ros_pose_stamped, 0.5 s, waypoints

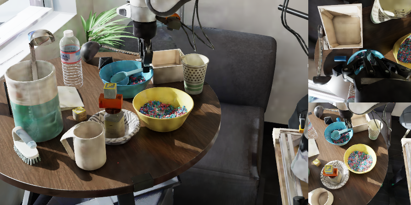R 564 -97 79, 0 0 -100, -33 94 1, 21. Camera 361 1142 730, 12 -84 -53, -99 -14 0
pose: {position: {x: 0.5635, y: -0.0971, z: 0.0794}, orientation: {x: 0.167, y: -0.986, z: -0.002, w: 0.001}}
gripper: {position: 0.0209}

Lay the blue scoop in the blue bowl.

pose: {position: {x: 0.5633, y: -0.0971, z: 0.0795}, orientation: {x: 0.166, y: -0.986, z: -0.002, w: 0.001}}
gripper: {position: 0.0403}
